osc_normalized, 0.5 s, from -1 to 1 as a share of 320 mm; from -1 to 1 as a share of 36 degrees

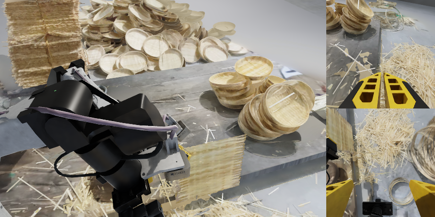R 273 -352 303, 47 2 -88, -1 -100 -3, 94. L 419 -123 163, 90 5 -44, 11 -98 13, 2. Camera 210 -687 738, 20 80 -57, 97 -24 0

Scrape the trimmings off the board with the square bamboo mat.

[0.000, 0.000, 0.000, 0.000, 0.000, 0.000, -1.00, 0.018, 0.393, 0.086, 0.080, 0.012, -0.078, 1.00]
